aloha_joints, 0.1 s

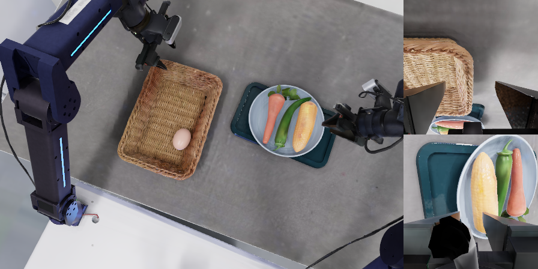R joints -1 123 100 -64 -31 0, 422 -216 73, 0 52 -86, 2 86 52, 30. L joints -1 127 113 -72 24 85, 444 224 93, 2 -41 -91, 100 6 -1, 60. Camera 127 0 776, 22 10 -97, 37 -93 -1
[-0.011, 2.223, 1.968, -1.252, 0.414, 1.487, 0.68, -0.020, 2.155, 1.742, -1.117, -0.547, 0.007, 0.34]

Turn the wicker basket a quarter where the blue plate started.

[-0.011, 2.223, 1.968, -1.252, 0.414, 1.487, 0.69, 0.020, 2.023, 1.696, -1.136, -0.521, 0.235, 0.40]
